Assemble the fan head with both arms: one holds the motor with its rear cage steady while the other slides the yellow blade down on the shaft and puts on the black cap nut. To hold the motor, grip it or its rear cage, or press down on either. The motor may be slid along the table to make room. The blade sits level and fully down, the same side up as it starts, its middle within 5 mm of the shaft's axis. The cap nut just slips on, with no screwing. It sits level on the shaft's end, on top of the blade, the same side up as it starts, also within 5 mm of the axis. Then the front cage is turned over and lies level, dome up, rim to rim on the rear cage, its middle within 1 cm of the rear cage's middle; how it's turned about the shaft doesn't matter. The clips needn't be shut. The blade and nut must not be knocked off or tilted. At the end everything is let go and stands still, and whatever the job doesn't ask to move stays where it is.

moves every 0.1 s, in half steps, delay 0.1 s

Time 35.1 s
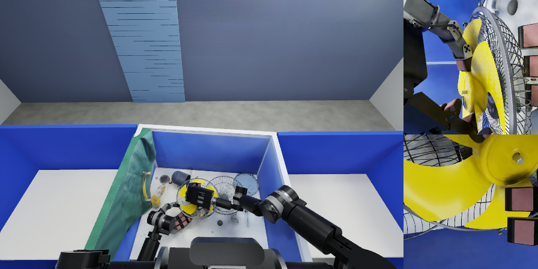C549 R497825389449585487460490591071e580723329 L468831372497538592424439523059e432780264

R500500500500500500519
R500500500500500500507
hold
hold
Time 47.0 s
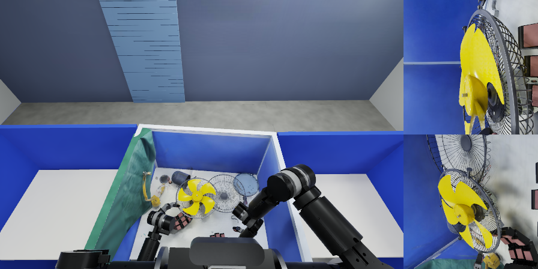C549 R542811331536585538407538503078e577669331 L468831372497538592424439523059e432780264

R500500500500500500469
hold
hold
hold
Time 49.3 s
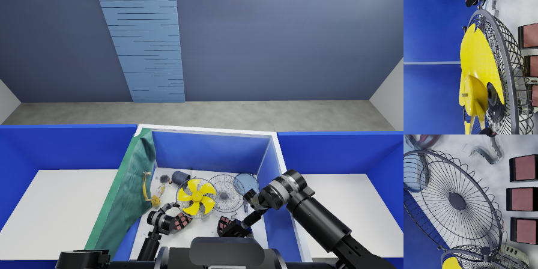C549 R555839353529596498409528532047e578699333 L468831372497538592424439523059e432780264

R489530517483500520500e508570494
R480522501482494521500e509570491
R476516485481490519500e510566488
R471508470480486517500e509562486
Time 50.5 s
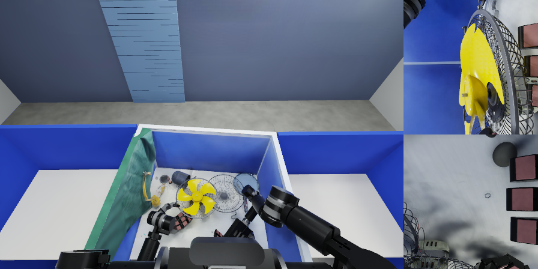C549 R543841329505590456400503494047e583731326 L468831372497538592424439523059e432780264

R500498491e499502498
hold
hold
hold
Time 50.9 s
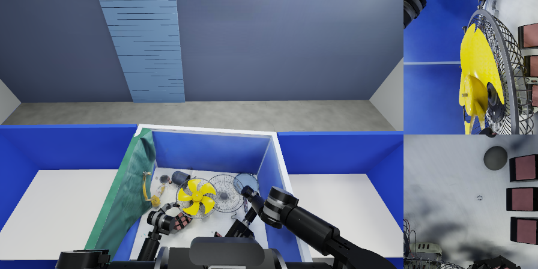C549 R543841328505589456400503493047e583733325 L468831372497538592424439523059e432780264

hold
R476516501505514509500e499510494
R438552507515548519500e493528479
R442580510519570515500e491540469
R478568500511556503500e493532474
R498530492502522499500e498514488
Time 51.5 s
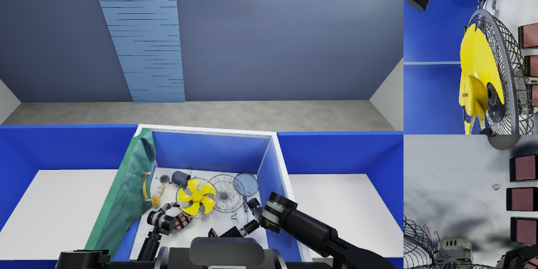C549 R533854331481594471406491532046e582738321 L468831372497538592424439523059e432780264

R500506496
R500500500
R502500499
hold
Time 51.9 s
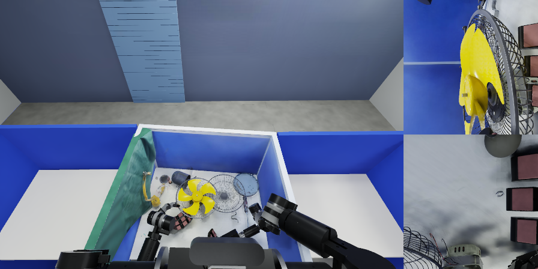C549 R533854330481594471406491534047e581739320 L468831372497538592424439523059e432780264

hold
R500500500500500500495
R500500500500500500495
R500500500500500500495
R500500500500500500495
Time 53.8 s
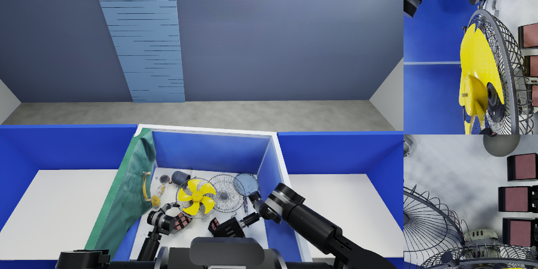C549 R535837347487593465407502537035e583719331 L468831372497538592424439523059e432780264

R480360587497502495500e511370539
R479366572e513384525
R480388553502498499500e512406514
R486430530e507440505
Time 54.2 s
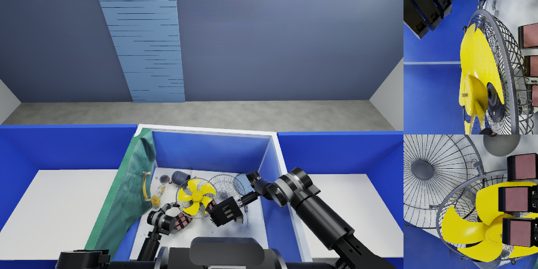C549 R531810362491592463407506537035e585697338 L468831372497538592424439523059e432780264

R493472513e503478501
R499496503
hold
hold
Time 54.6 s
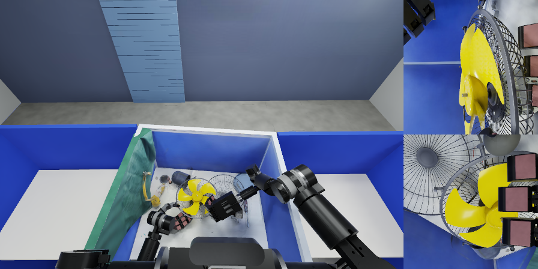C549 R530807363490593464407505537035e585693338 L468831372497538592424439523059e432780264

hold
R489504508502502499500e496504497
R459518530507510501500e491520496
R425532555513522504500e487540493
R402536571514532506500e481554490
R392532574512536510500e478562484
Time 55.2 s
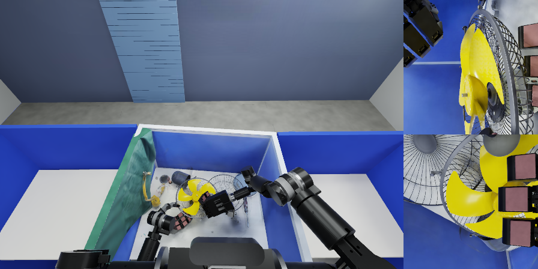C549 R516813376484595474415499552035e583699337 L468831372497538592424439523059e432780264

R393526572508540511500e478566480
R405520561503544510500e476560476
R425512546500540509500e479550477
R446506530497530508500e485538481
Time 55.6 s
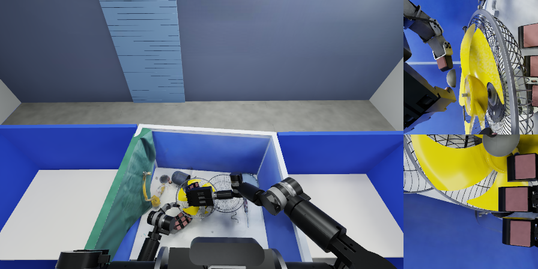C549 R495817390470594486436491576035e579711333 L468831372497538592424439523059e432780264

R470504516496518505500e492524489
R488502504498506501500e495508496
hold
hold
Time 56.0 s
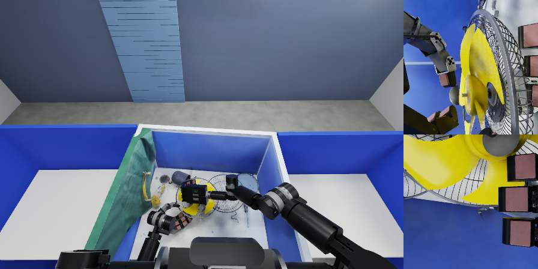C549 R492817392467594487442491581035e577715331 L468831372497538592424439523059e432780264

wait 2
R500502500e500502500
R500508500500502500500e501506497
R499508498e499508498
R499504498e500502500
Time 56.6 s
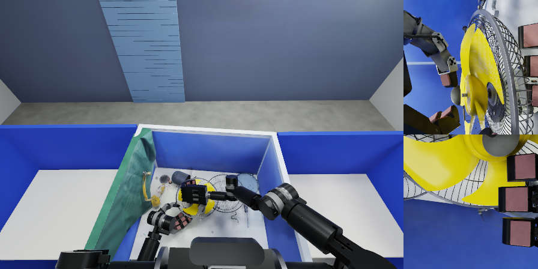C549 R492818392467594487443491582035e577716330 L468831372497538592424439523059e432780264

hold
hold
hold
hold
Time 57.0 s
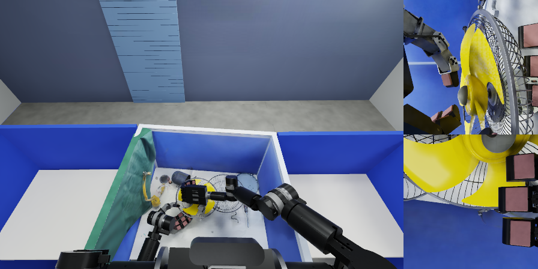C549 R491818392467594487443491582035e577716330 L468831372497538592424439523059e432780264

hold
hold
R500504500500504500500e500502500
R500510500e500510496
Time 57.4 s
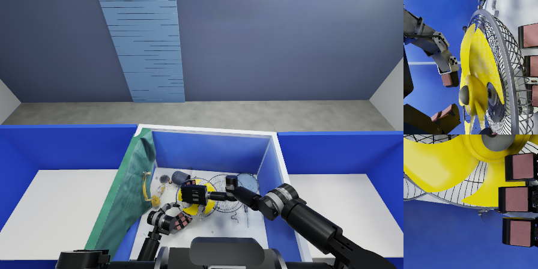C549 R491819392467594488444491582035e577717330 L468831372497538592424439523059e432780264

R500512500500504500500e500512496
R500506500e499506498
hold
hold
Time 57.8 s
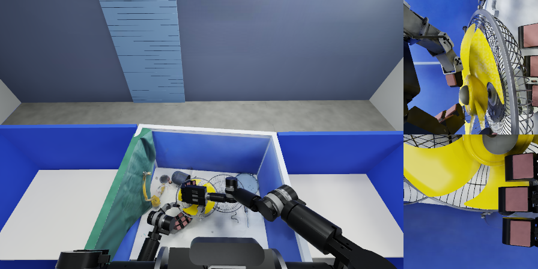C549 R492820392467594488446491584035e577718330 L468831372497538592424439523059e432780264

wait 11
R501498502e501500502
R504496507499506503500e502496504
R508492511496512505500e502490504
R515488515494518505500e501482506
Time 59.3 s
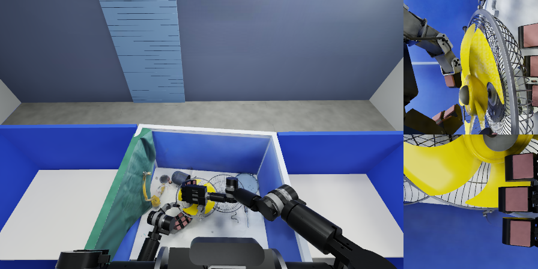C549 R492819394465593488450492586035e577716330 L468831372497538592424439523059e432780264

R521484523494522505500e502476508
R527484526492526506500e502474508
R537484528492532506500e503470510
R547486530488534504500e503464510
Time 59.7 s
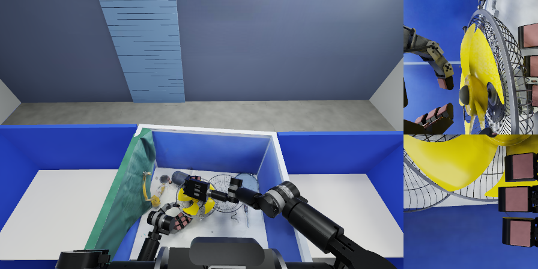C549 R499816399458591492469494595035e578711332 L468831372497538592424439523059e432780264

R556488529488536502500e503462510
R564488528489538501500e502462508
R572492521488538499500e502462508
R576494517489538497500e504462507
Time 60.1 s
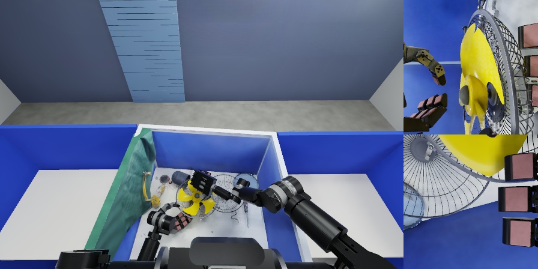C549 R513814405456590497498503600035e578703334 L468831372497538592424439523059e432780264

R577496509487538498500e503464505
R576500503487534496500e502466504
R572500499488530495500e502470504
R564500494491526496500e501472502
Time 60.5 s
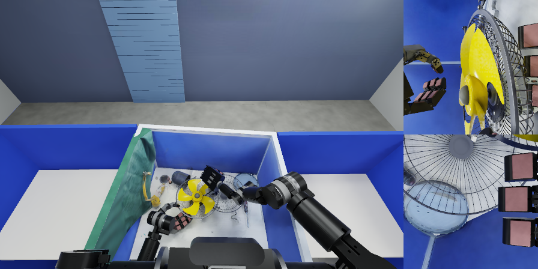C549 R530813406459591500525512596035e579695335 L468831372497538592424439523059e432780264

R552500491491520496500e501478502
R538500491492516497500e503484501
R522500495496510497500e500492500
R508500498e500498500
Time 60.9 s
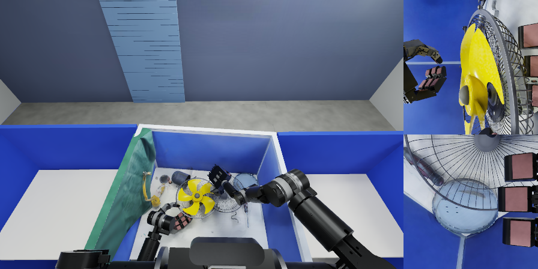C549 R539814405462592500537515592035e579692335 L468831372497538592424439523059e432780264

hold
hold
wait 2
R505504502e501504502
R525516509500508500500e500512500
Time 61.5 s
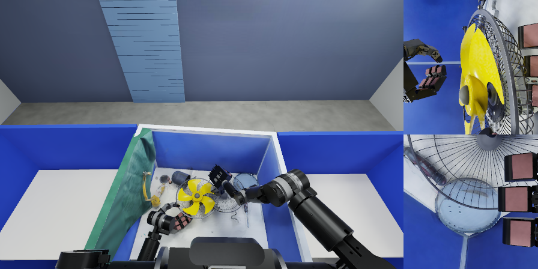C549 R539814405462592500537516592035e579693335 L468831372497538592424439523059e432780264

R548528518497518499500e499524498
R564538523497522499500e499532498
R577544527499526503500e500542496
R584546531499530503500e499548494
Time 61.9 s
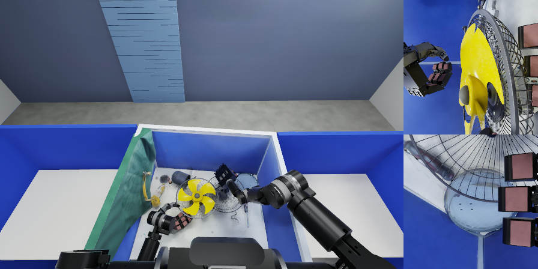C549 R553822410461592505552518583035e579699334 L468831372497538592424439523059e432780264

R583544534502532504500e501552493
R575540531504530507500e502554490
R567536528503528510500e502554487
R553532529504526512500e502552487
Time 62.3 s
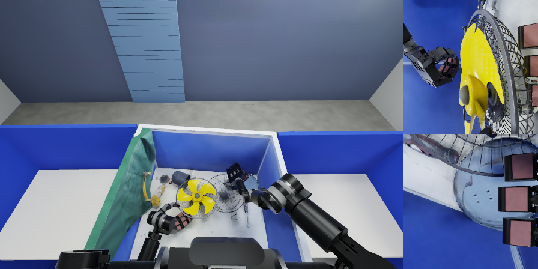C549 R570830417458589517570520568035e579710333 L468831372497538592424439523059e432780264

R539526527506522512500e505552488
R525522523506520512500e505546488
R516518519505516513500e505540488
R507514514505510513500e503530489
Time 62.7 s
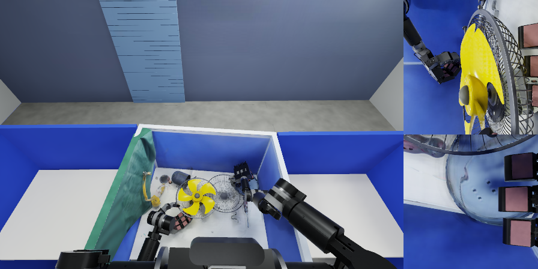C549 R577835423452584528578525557035e580719330 L468831372497538592424439523059e432780264

R503510510502506508500e503522492
R500506504500504504500e502514495
R500502500e501506497
hold
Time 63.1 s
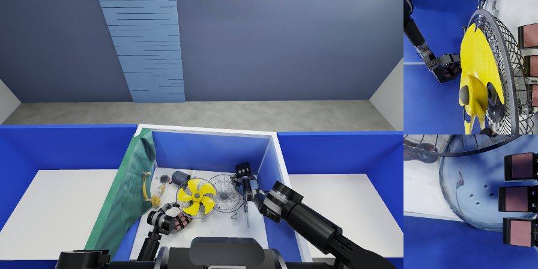C549 R577836424450581530579528555035e581723329 L468831372497538592424439523059e432780264

hold
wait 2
R504516498503500496500e505524493
R510552486509498491500e517570476
R514582461510496488500e524600460
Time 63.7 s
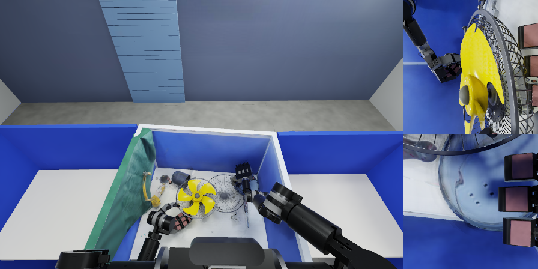C549 R578841423453582533579523557035e582728327 L468831372497538592424439523059e432780264

R508572455506498490500e519580463
R500534475e510536484
R499508494
hold
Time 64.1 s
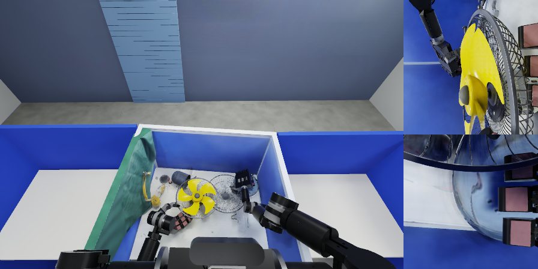C549 R579850418456583535580518558035e585740322 L468831372497538592424439523059e432780264

hold
hold
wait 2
R500500500500500500476
R500500500500500500476
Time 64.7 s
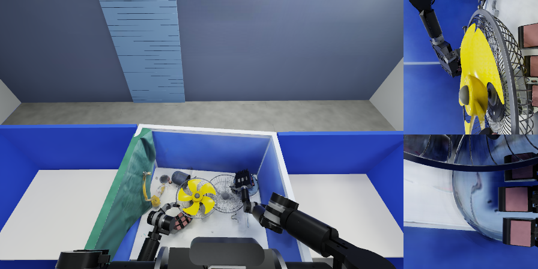C549 R579850418456583535580518558010e585740322 L468831372497538592424439523059e432780264

hold
hold
hold
hold
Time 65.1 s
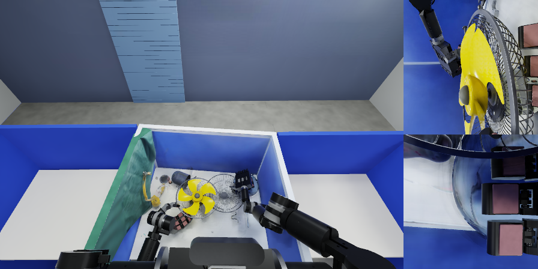C549 R579850418456583535580518558010e585739322 L468831372497538592424439523059e432780264

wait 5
R506492503502498495500e499496503
R522470516507496483500e495486507
R537442528511496469500e490474512
R543418531515496459500e486462516
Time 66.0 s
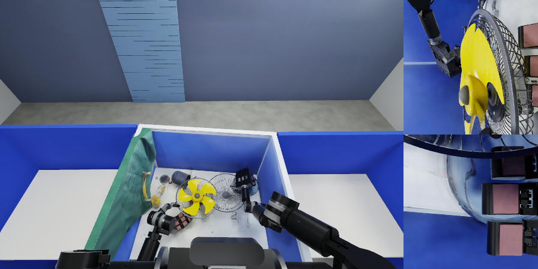C549 R584843421467587538580504561010e583736324 L468831372497538592424439523059e432780264

R540400529516494453500e485454519
R528392524514494452500e482448518
R516392519513494455500e483452515
R504400512514494461500e487456514
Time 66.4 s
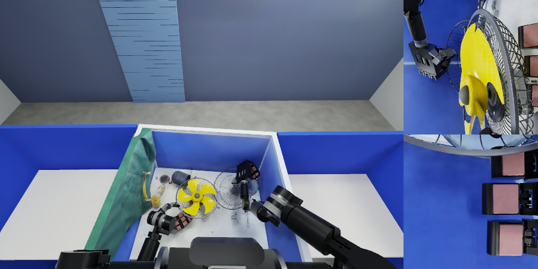C549 R591819427499588547570467563010e580727327 L468831372497538592424439523059e432780264

R497422504509496470500e492466511
R496456500505498484500e494478505
R496484502e498494501
hold
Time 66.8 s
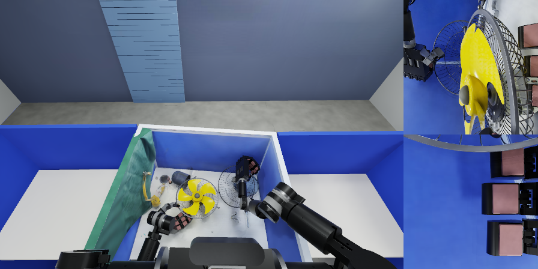C549 R591808427511585552563454562010e579721329 L468831372497538592424439523059e432780264

hold
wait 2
R500494500500498496500e500498500
R497474504504492482500e500500500
R489450506512486467500e503502501
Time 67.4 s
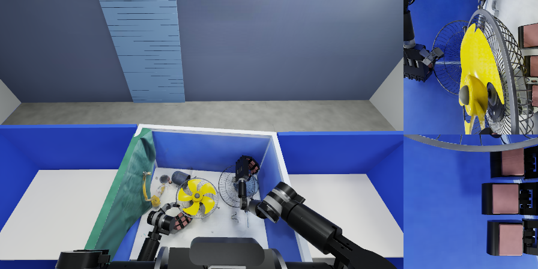C549 R591805428515583553558449563010e579721329 L468831372497538592424439523059e432780264

R477430503517480455500e503504501
R462416497521476446500e503502501
R443406489527472443500e503504501
R426404475529470444500e503502501
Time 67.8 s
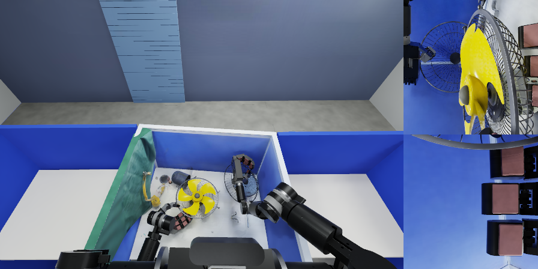C549 R582786427534561571518421559010e579721329 L468831372497538592424439523059e432780264

R417404462534472448500e504502503
R415410450536474456500e504506503
R420424442532478463500e503504501
R436440443530482471500e503504501
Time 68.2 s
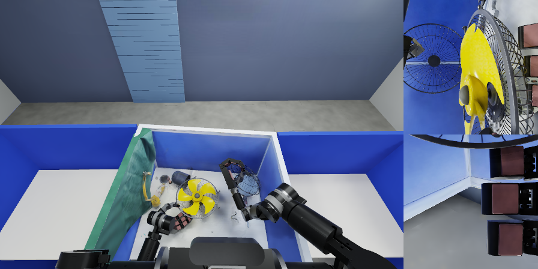C549 R563765416535525590476409534010e580722330 L468831372497538592424439523059e432780264

R453456452522486482500e503504501
R474476471511492492500e501500502
R493492490e500502500
hold
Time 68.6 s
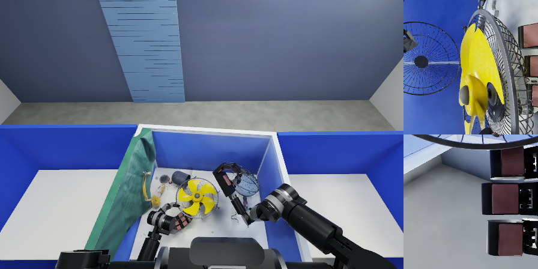C549 R556759409530512595466408522010e580722330 L468831372497538592424439523059e432780264

hold
hold
hold
R489496510503494501500e503502501
R461484534504476503500e513500507
